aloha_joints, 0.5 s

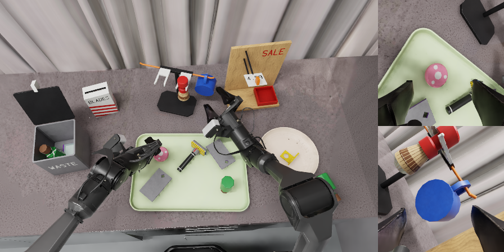R joints 20 109 -56 -14 -54 -50, 494 -89 115, 87 49 6, 20 -47 86, 79. L joints -29 77 -61 5 42 -65, 315 121 99, 53 -24 -81, 38 -79 48, 74. Camera 17 -8 848, 46 0 -89, -3 -100 -2
[-0.508, 1.335, -1.063, 0.093, 0.732, -1.141, 0.74, 0.343, 1.905, -0.981, -0.238, -0.944, -0.873, 0.79]

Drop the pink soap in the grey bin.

[-0.636, 1.585, -1.333, 0.255, 1.081, -1.074, 0.75, 0.343, 1.905, -0.981, -0.238, -0.944, -0.873, 0.81]
